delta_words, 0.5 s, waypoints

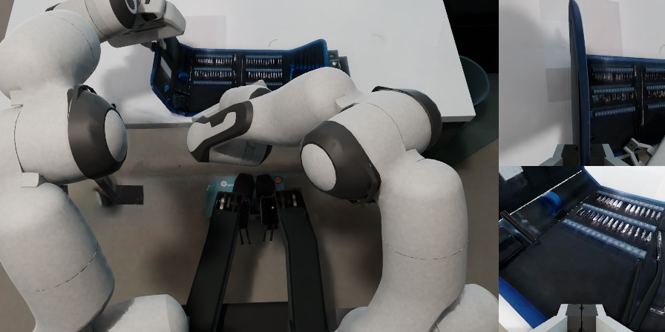R -70 969 602, -36 80 48, 84 5 54, 1. L -227 839 699, 33 94 0, 94 -33 -6, 8. Camera 986, 0 91 40, 100 0 0

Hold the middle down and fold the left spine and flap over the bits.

R right 3 down 28 near 10 tipnear 2 ccw 1 tipright 1 close 1 L right 70 up 17 near 5 tipaway 1 ccw 2 tipleft 28 close 7
